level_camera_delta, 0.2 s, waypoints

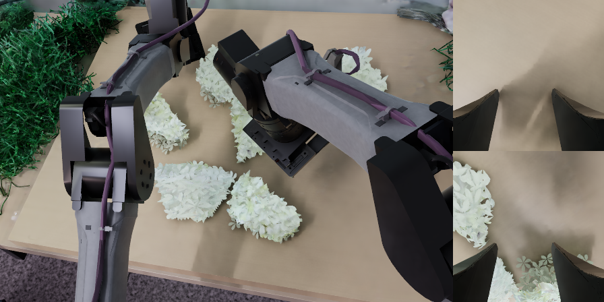R -2 626 388, 20 93 29, 62 11 -78, 61. L -212 673 688, -24 59 77, 96 1 29, 60. Camera 692, -13 83 54, 99 15 0

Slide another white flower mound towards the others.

R528449552518499513499 L501473500501502500499
